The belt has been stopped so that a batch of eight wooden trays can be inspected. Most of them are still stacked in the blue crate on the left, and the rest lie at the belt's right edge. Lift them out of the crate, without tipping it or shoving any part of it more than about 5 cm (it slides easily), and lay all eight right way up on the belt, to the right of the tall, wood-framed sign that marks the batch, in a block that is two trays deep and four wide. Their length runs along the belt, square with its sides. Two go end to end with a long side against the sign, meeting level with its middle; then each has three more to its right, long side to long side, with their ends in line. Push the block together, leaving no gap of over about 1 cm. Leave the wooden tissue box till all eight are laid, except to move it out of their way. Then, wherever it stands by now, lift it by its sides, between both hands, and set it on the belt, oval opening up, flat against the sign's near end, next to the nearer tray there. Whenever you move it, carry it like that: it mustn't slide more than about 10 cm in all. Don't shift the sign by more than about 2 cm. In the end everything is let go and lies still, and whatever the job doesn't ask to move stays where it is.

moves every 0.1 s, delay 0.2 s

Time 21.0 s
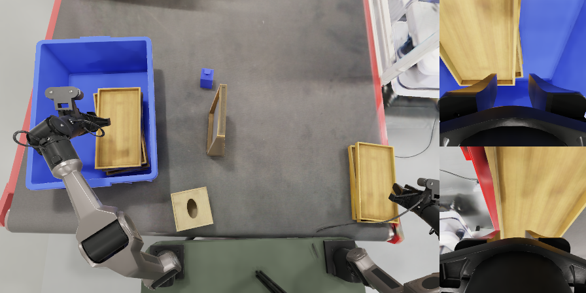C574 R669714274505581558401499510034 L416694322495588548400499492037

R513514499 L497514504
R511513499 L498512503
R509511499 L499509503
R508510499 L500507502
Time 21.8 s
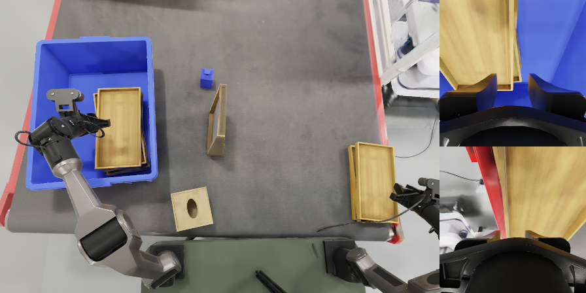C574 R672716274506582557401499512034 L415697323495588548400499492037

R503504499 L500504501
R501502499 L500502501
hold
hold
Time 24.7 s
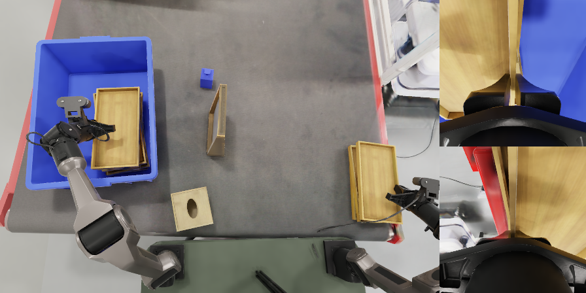C574 R671720275507584553401500512005 L415708323498590544400501492006

R481486518503501499495 L509445503507499501495
R483488517503502498495 L514446502508499502495
R481488520503503498495 L520444501510500502495
R477487523503503498495 L524439501512500503495
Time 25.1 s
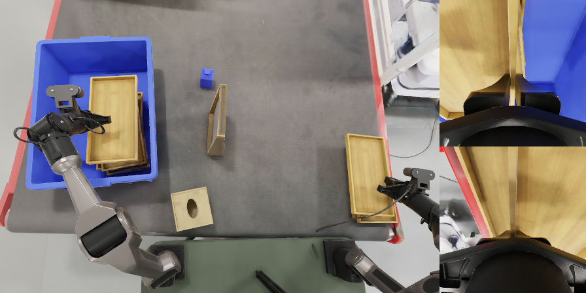C574 R661717281502585553400497508005 L417694324497588547400502491006

R485487518504503498495 L519447501511500503495
R485486519505503497495 L526454499510501502495
R483485523505503497495 L534459496508501501495
R479484526505503497495 L540461495507501501495
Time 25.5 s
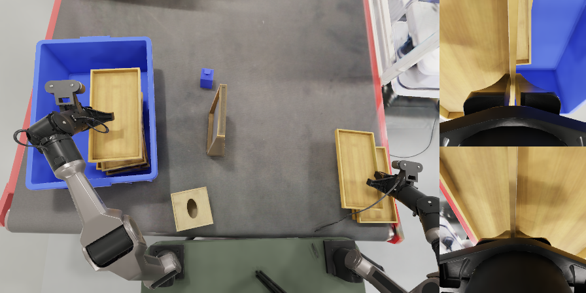C574 R653717285501586551400497507005 L422684323496586552400501491006

R478483528506503497495 L544467493506502501495
R479482531507503496495 L545474491504502501495
R480482533507503497495 L544479490503502500495
R479481535508503497495 L543481491503502500495
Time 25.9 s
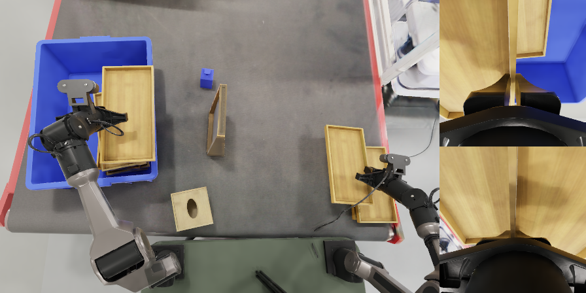C574 R643717290501587549400497507005 L434677321497584554400501493006

R477480537509503497495 L543483490503502501495
R476479538510502497495 L542484491503502501495
R475477539511501497495 L543484491503501501495
R473476540512500498495 L543484491504501500495
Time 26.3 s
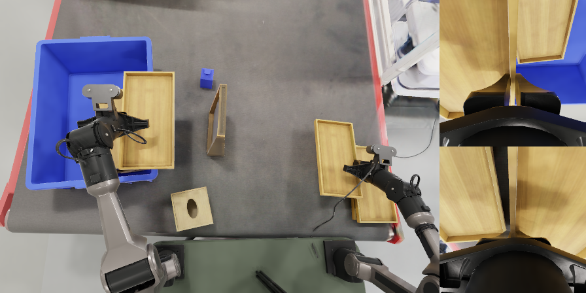C574 R635718296503589546400499509005 L448675316499585552400501497006

R471476539512500498495 L541485491504501500495
R469476539511499499495 L541486491504501501495
R468475538511499499495 L541486492503501501495
R468475537510498500495 L540487492503501501495
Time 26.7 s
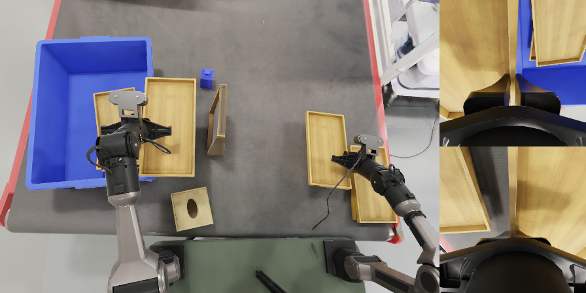C574 R626718303506589546401501510005 L462674312500586551400500500006

R467475537511498500495 L539489492504501500495
R465474537511497500495 L539490491505501500495
R465473536511497500495 L538491491505500501495
R465472536511497501495 L539490492506500501495
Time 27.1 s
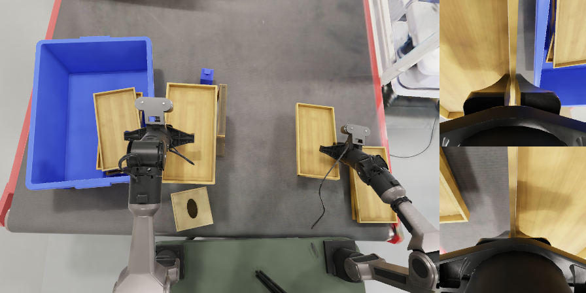C574 R617718311507589546401502511005 L477673308501586551400500502006

R464472536511497501495 L539490493506500501495
R465471535511497501495 L537491494506500501495
R464470534511497501495 L537492494506500501495
R464468535511497501495 L537493493507499501495
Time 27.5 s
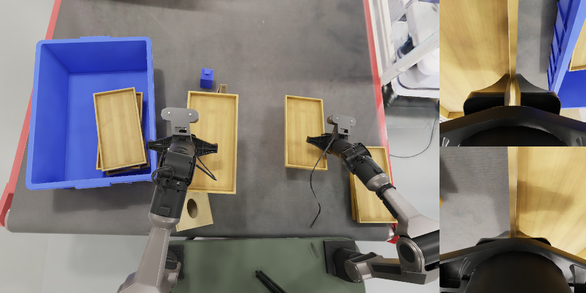C574 R608719319507589546401503511005 L491673302502586551400500504006

R464467534511497501495 L536493493507499501495
R464466534511497501495 L536494493508499500495
R464465534511497501495 L537494493509499500495
R464464533512497501495 L536494494509499501495
